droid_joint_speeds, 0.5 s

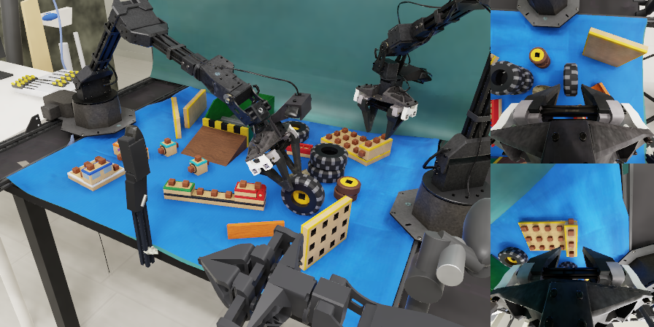R joints -47 -4 37 1 57 66, 214 -276 79, -1 1 -100, -40 -91 0, 46. L joints -11 43 -26 14 37 -22, -91 -178 77, 4 -61 -79, -100 -5 0, 47. Camera -777 -448 546, 75 42 -51, 49 -87 0

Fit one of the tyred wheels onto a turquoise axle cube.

[0.00, 0.00, 0.00, 0.00, 0.00, 0.00, 0.22, 0.00, 0.00, 0.00, -0.01, -0.01, 0.00, 0.95]
